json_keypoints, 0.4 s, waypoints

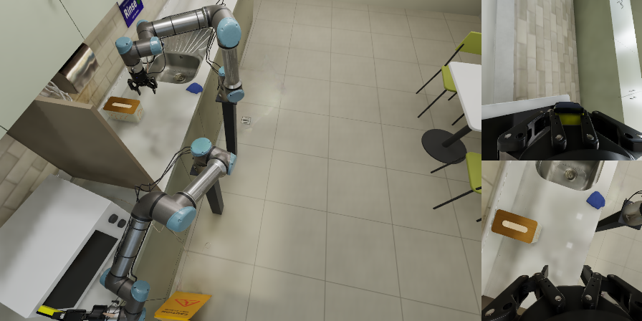R 373 73 309, -1 -1 -100, -95 -32 1, 79. L 317 1152 229, 85 11 52, -51 -6 86, 37. Camera -353 928 1293, 10 -47 -87, -98 -21 0
{"right": {"points": [373.4, 73.4, 429.3, 419.7, 88.9, 309.0, 325.9, 56.7, 309.7]}, "left": {"points": [215.5, 1139.0, 167.4, 302.7, 1150.4, 253.9, 332.2, 1153.6, 204.6]}}

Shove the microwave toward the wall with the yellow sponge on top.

{"right": {"points": [372.9, 72.9, 429.0, 419.3, 88.9, 308.8, 325.5, 56.7, 309.2]}, "left": {"points": [229.0, 1130.2, 172.4, 325.3, 1145.5, 243.1, 335.6, 1147.2, 225.8]}}
